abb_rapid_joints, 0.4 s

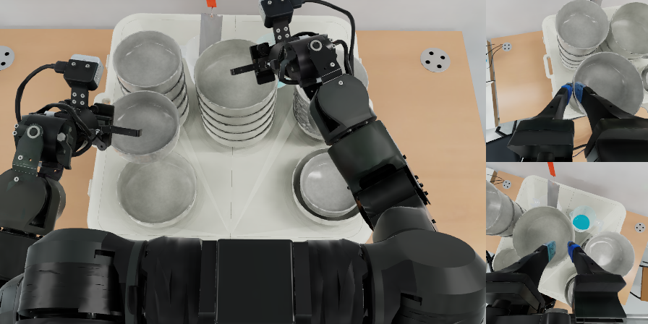R joints 46 8 -35 65 30 -9 -62, 450 -29 216, 56 25 -79, 34 -94 -5, 19. L joints -4 -40 1 107 -43 2 65, 330 229 224, 61 -13 -78, -18 -98 3, 4. Camera -95 11 981, 42 0 -91, 1 -100 1
T_ROB_R: MoveAbsJ [46.4,7.6,-35.4,65.4,29.9,-8.7,-62.0], vmax, fine, tool0;
T_ROB_R: g_MoveTo 19.2;
T_ROB_L: MoveAbsJ [-4.0,-40.4,0.5,107.1,-43.5,1.8,65.5], vmax, fine, tool0;
T_ROB_L: g_MoveTo 4.4;

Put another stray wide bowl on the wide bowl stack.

T_ROB_R: MoveAbsJ [27.1,8.7,-44.4,89.9,21.5,-20.2,-60.9], vmax, fine, tool0;
T_ROB_R: g_MoveTo 19.9;
T_ROB_L: MoveAbsJ [-33.0,-38.2,9.7,87.4,-44.1,-2.6,72.4], vmax, fine, tool0;
T_ROB_L: g_MoveTo 0.0;
